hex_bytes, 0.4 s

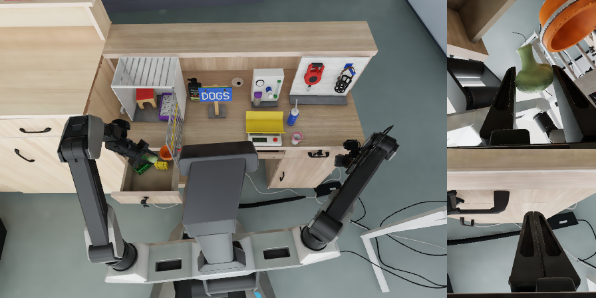R 523 1038 498, 0 70 71, 100 0 0, 0. L -300 905 425, 57 82 3, 53 -40 75, 31. Camera 997, -1 89 46, 100 2 0

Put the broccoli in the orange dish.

800800800800800800FFF8039998527A7777655FFF
